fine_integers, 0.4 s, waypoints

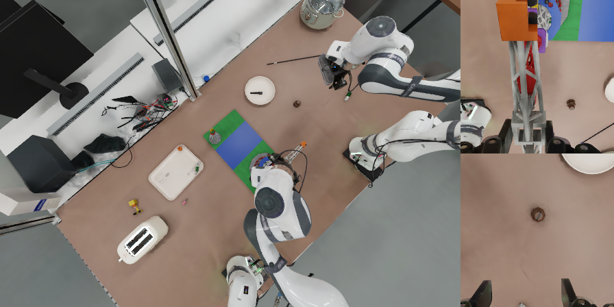R 438 -458 348, 0 -13 -99, 90 -43 6, 68. L 310 0 444, -1 -50 -87, 100 1 -1, 31. Camera 409 205 1181, 10 -9 -99, -68 -74 0
43806,-45836,34846,25609,16148,-1078,6812,31012,-44,44376,19163,19446,-5280,3098

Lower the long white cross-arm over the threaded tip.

43757,-45853,34847,25654,16078,-1141,6816,30235,-88,43441,19475,19137,-4832,3
